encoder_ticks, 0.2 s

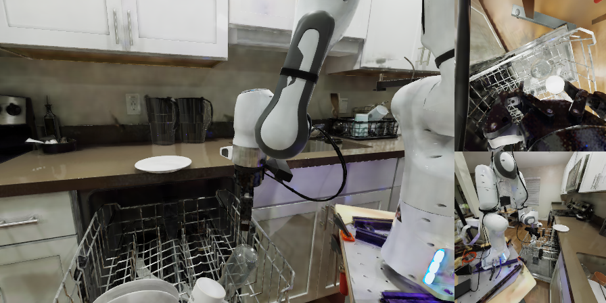R joints 17 7 -15 -160 4 169 -17, 388 1 -78, 4 -1 -100, -26 96 -2, 84. Camera 235 527 245, 36 -91 -23, -93 -37 0
2236,2124,1881,230,2099,3974,1860,84

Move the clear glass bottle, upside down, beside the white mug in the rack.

2242,2112,1876,224,2087,3962,1872,84
